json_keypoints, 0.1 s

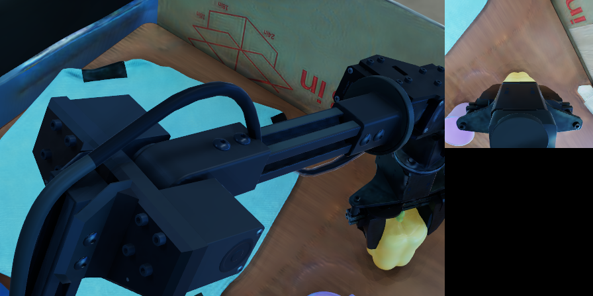R 389 -52 57, 0 0 -100, 86 -50 1, 42. Camera 31 -179 581, 47 43 -77, 68 -73 0
{"arm": {"points": [388.9, -51.7, 176.8, 362.4, -36.4, 56.6, 416.3, -67.9, 56.9]}}

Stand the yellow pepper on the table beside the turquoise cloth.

{"arm": {"points": [388.9, -51.8, 164.0, 367.3, -38.3, 44.1, 410.2, -64.5, 44.0]}}
